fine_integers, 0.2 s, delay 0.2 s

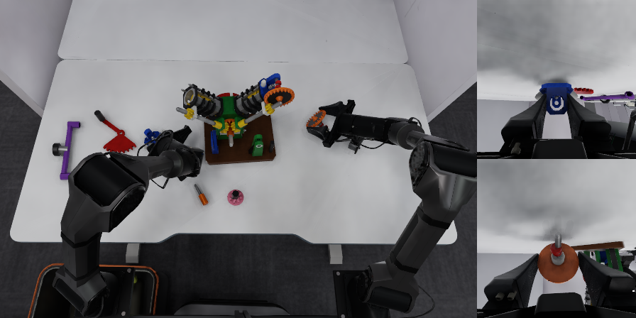R 467 -240 41, 45 70 -56, -84 54 -1, 71. L 389 226 37, 54 54 -65, -71 70 -1, 32. Camera -1 3 849, 39 -1 -92, 1 -100 2
46701,-23962,4145,-10707,19426,5604,7127,38913,22629,3674,-8974,21308,4033,3202

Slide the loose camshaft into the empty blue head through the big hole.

46712,-23774,3920,-10524,19385,5819,3048,38913,22629,3674,-8974,21308,4033,0
